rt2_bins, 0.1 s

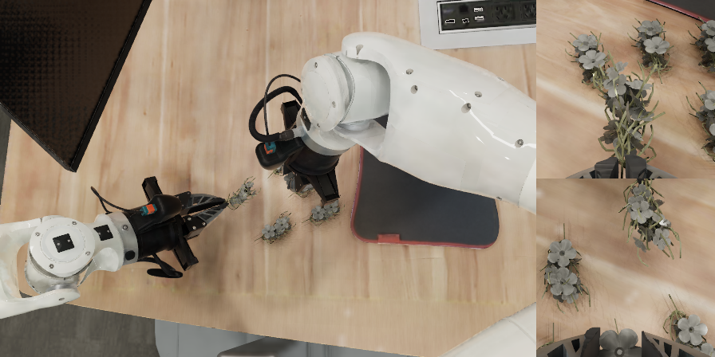R 304 -120 107, -16 40 -90, 93 37 0, 19. L 272 6 66, 36 -68 -64, -88 -47 0, 3. Camera 120 -205 842, 24 16 -96, -1 -99 -17

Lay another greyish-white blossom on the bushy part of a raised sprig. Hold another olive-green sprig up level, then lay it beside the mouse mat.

0 128 131 129 128 128 128 255 127 126 129 128 128 128 255
